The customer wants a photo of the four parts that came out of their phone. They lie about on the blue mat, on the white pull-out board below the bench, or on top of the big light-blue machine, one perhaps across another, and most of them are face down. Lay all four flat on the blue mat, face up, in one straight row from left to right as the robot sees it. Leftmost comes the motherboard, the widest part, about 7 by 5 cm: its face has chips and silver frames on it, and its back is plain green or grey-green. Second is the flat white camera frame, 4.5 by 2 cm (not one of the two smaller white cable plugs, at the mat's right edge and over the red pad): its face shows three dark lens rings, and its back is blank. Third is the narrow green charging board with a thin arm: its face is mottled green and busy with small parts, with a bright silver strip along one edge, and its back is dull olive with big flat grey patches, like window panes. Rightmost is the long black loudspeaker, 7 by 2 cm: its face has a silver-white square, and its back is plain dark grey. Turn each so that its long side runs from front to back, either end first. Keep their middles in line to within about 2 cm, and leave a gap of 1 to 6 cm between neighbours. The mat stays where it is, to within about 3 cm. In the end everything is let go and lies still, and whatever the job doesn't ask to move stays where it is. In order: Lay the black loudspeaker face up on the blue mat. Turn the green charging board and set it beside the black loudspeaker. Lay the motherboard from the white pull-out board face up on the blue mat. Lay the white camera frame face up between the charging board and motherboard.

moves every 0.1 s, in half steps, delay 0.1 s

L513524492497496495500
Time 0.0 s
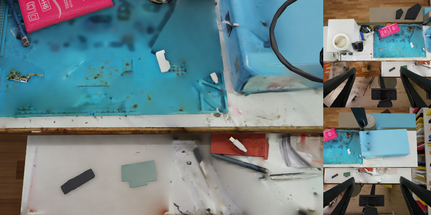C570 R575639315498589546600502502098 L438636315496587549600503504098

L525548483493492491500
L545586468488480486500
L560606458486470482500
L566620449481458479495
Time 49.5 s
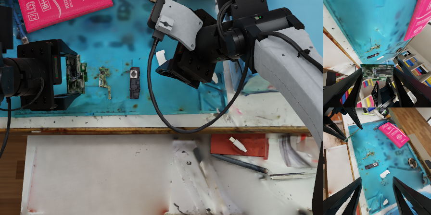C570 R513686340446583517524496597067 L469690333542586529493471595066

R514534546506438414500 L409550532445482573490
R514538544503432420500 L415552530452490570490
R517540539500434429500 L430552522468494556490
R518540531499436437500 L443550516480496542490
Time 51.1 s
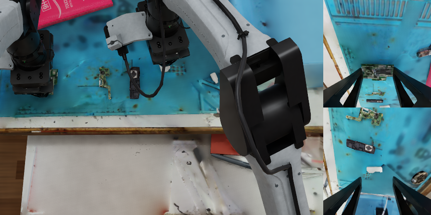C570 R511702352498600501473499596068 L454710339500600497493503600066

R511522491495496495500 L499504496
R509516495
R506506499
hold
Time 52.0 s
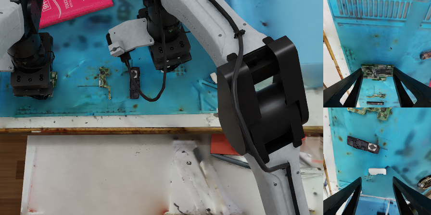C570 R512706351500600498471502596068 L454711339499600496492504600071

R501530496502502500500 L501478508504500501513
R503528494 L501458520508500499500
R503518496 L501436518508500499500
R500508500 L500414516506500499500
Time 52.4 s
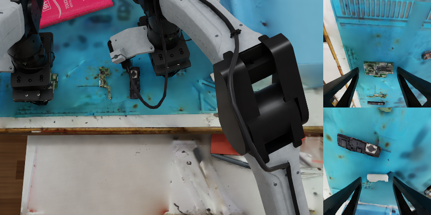C570 R513712350501600498471502596068 L454710338499600494492506600084

R498504502 L499414506508500499500
R500504502 L500418500512500500500
R502508498 L499434504514500500500
R503510496 L501448510514500500500
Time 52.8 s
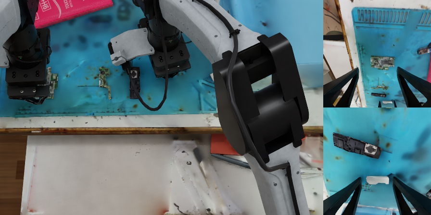C570 R513713350500600499471501596068 L454702336499600492492508599084

R503512494 L500462512510500499500
R503514492496502499500 L500464512510500499500
R503514492 L500464514510500499500
R503516492 L500464514512500500500
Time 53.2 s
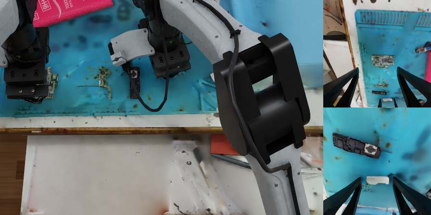C570 R513713350500600500471500596068 L454702335499600492492508599084

R503516492496502497471 L500468514510500499500
R503516492496502497471 L500474512508500499500
R503516492494502497485 L501488506
R503516492494502497494
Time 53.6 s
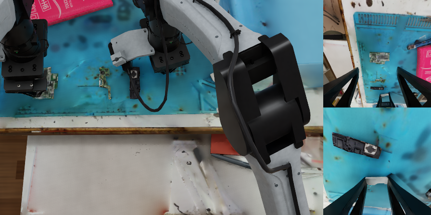C570 R513713350500600500471500596046 L454697337499600497492503600084

R503516492494502497494
R503516492496502499494
R503516494496502499504
R503516492
R503516490
R503516492
R503516492
R503516492
R503516492
R503516492
R503516492
R503516492
R503516492
R497488506502502500500 L512484498509500491500
R489460519508502503500 L525466495519502482500
R492438517507502505500 L550452489540506461500
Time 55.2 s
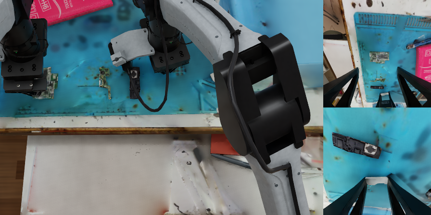C570 R513713350500600500471500596046 L454695336500600500492500600084

R492420515509502505500 L572448490557510441500
R493412507516524532500 L584454477562520432493
R491402505526548560500 L589460472562528430493
R495390491525562582500 L587470470562538434492
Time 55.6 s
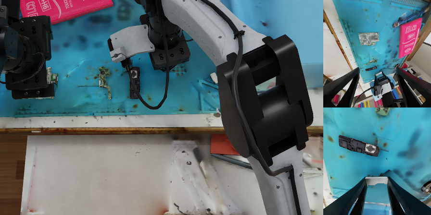C570 R512708351491599506477492597046 L465684337529587540492461592078

R499386482517566591500 L589474468561546438495
R492400469508558598500 L588478466560554444494
R487414460502550603500 L584480463559560452500
R486418454495538606500 L580484461556564459494
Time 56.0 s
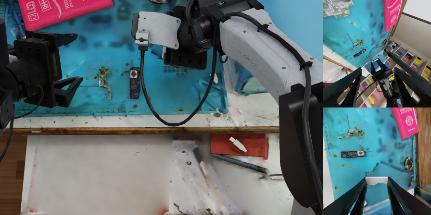C570 R515698350454583531517474595046 L477678335560552560494427568070

R487414452493528608500 L579486459555568467500
R487414448491512606500 L579498459552572473500
R488416444488500601500 L579510457549576479500
R487420438485484593500 L583514453549582485500
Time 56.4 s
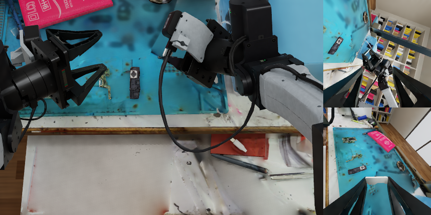C570 R516690346424548544541481589046 L487671334584517552498406534066

R487422434484472585500 L590514450550588491500
R486424427481454574500 L587510458541580494500
R489442422477440563500 L577500468537570497500
R481456421473432545500 L562504476520550499500
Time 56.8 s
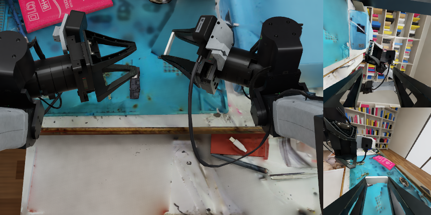C570 R514678340406510533532488594046 L501671330598504519502401510066

R473464421470428528500 L549508483512536500500
R468468439476442515500 L528514490506520499500
R465468463483458508500 L513516496504512501500
R473472478490474503500 L504518499502508500500
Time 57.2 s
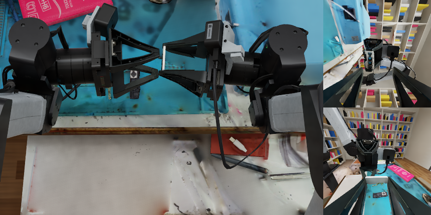C570 R510676332400500507507501600046 L507670328600503506502400505066

R481476489496484501500 L502514500502506500500
R490478497498490500500 L502514502
R492476501502492500500 L502514502
R492472501508492501500 L502512500
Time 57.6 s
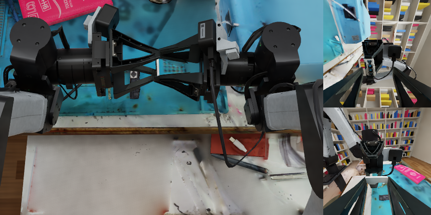C570 R509677330400501502502509600046 L507671328600503505503400506066

R492468501512492504500 L500506500
R494474499508494503500
R496484497
R500492500
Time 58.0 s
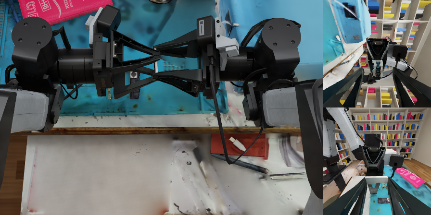C570 R508674330400500499499503600046 L507672328600503503503400504066

R500494500
R500494500
R500496500
R500496500
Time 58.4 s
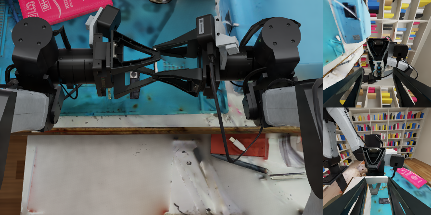C570 R508674330400500499499505600046 L507672328600503503503400504066

R500496500
hold
hold
hold
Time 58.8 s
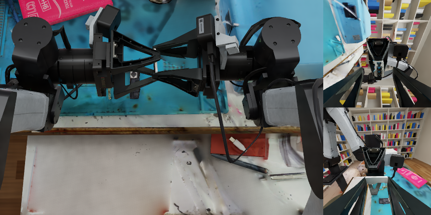C570 R508674330400500499499505600046 L507672328600503503503400504066

hold
hold
hold
hold
L500496500496500499475
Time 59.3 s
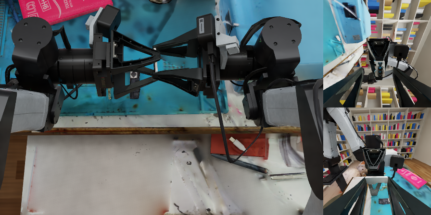C570 R508673330400499499499504600046 L507672328600503503503400504066

L500494500492500499475
L500494500492500501460
L500496500492500501469
L500496498496500499484
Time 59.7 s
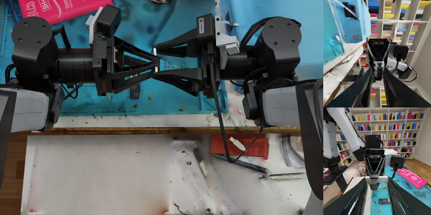C570 R508673330400500499499505600046 L507671328600503502503400505020

L500498498496498499491
L500500498494498501491
L500502498494498501491
R500502500500500500523
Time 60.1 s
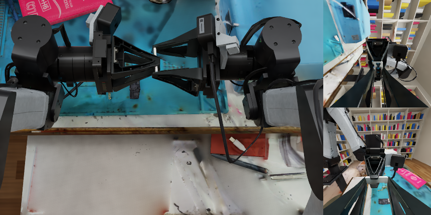C570 R508673330400499499499504600046 L507671328600503502502400505020

R502502500502500498523
R520500501498508498514 L484502498498494500490
R538494501498516500500 L470504500498490500490
R569486498482534497500 L451512503497470506490
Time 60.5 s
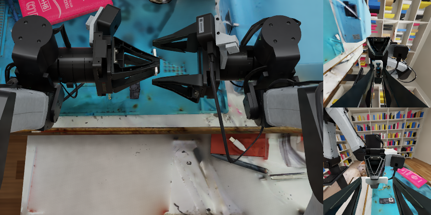C570 R508672330400500500500503600067 L506672328600503503503400508020

R596490495460550494500 L434514511498450512490
R599482498458556494500 L429516518504438527490
R589478500469556494500 L432518527511434540490
R570492504477546495500 L435522531518444555490
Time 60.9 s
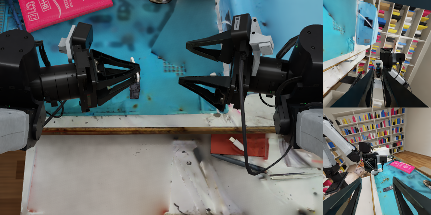C570 R523666327403505523524525594067 L497677327594517528510404526020

R556502506480536495500 L434524535519452565490
R537514507486524498500 L434526537518466575490
R523522505490516499500 L435516547519478581490
R516526504490510499500 L436510552518496589490
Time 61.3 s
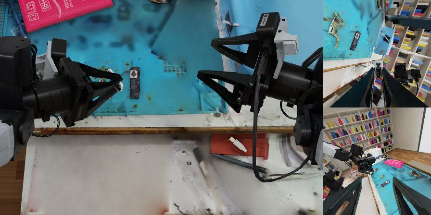C570 R528664327407508535535528589067 L489686327575552540536416540020

R514524504490508499500 L437514548513510595490
R514522502492508501500 L441522546506528598490
R514518504494508499500 L442538542496540598490
R510518501492506501500 L440548540491552596490
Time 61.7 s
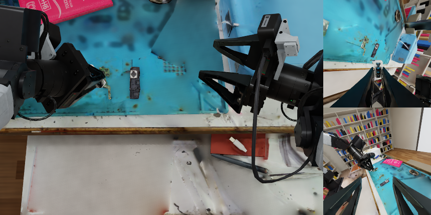C570 R529665327407508537538529588067 L482690330547584527574446541020

R506514501494504501500 L442548538487560591490
R502510500 L446548537485564581490
R502506500 L453548532484564570490
R500504502 L462548527489552551490
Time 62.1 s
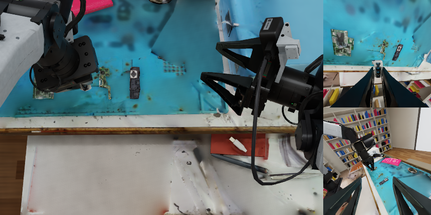C570 R530666327408509538539530587067 L476698332513599502597487520020

L470546524495540536490
L479544519499524522490
R500504500 L488542516500514512490
L494538513501510506490
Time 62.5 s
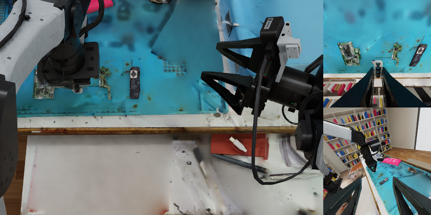C570 R530666327408509538539531587067 L473706334499600498600501506020

L498538512499508504490
L498534502497506504490
L496532497497504504490
L496524497
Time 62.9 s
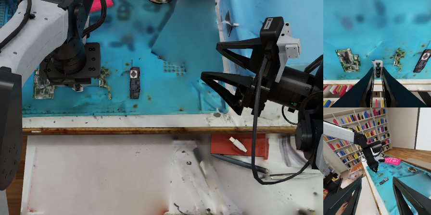C570 R530667327408509538539531587067 L473708336499600500600501505020

L497522495495504503490
L499520496496504501490
L499520496
L499518496
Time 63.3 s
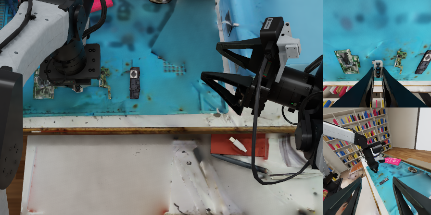C570 R530667327408509538539531587067 L473709335498600500600502505020

L499516496
L499514496
L498510498
L500506500
